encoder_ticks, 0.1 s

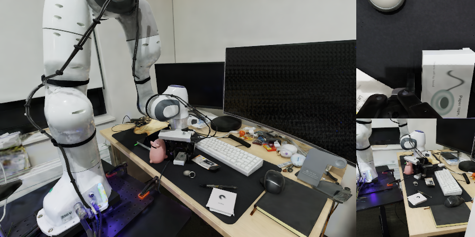R joints -20 12 1 -157 -4 170 -34, 372 -121 13, 0 0 -100, -31 95 0, 64. Camera -214 -557 488, 75 56 -35, 59 -81 -4
1822,2187,2059,267,2003,3982,1657,64

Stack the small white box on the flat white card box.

1822,2187,2059,267,2003,3982,1657,61
